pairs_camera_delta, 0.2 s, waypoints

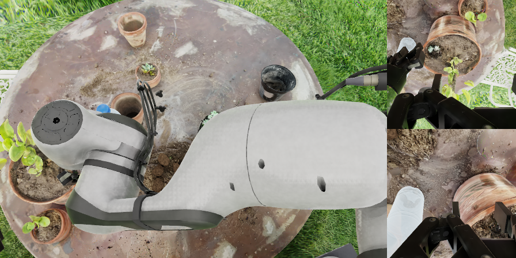R -260 104 678, -21 34 92, -72 58 -38, 51. L -354 183 413, -16 -5 99, -93 33 -13, 89. Camera 841, 0 -42 -91

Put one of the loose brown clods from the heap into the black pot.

R: position x=+60 y=+17 z=+12 rotation rx=-4.1 ry=+9.2 rz=+10.7 grip=-1
